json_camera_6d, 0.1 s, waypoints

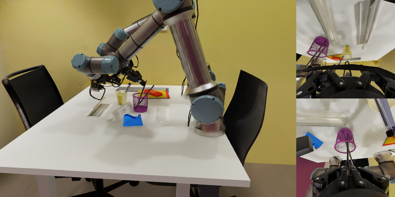R -27 -85 1230, 77 63 -10, 36 -28 89, 7. L -199 -85 1243, 31 24 92, -93 -10 35, 87. Camera 443, 0 -96 -30
{"right": {"position": [-0.027, -0.085, 1.230], "rotation": [-0.535, 0.721, 0.441, 0.355, -0.282, 0.891], "gripper": 0.007}, "left": {"position": [-0.199, -0.085, 1.243], "rotation": [-0.177, 0.965, -0.192, -0.933, -0.103, 0.345], "gripper": 0.087}}

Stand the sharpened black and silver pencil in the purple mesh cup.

{"right": {"position": [-0.027, -0.079, 1.232], "rotation": [-0.531, 0.724, 0.441, 0.354, -0.284, 0.891], "gripper": 0.000}, "left": {"position": [-0.200, -0.085, 1.243], "rotation": [-0.181, 0.965, -0.188, -0.931, -0.106, 0.349], "gripper": 0.087}}
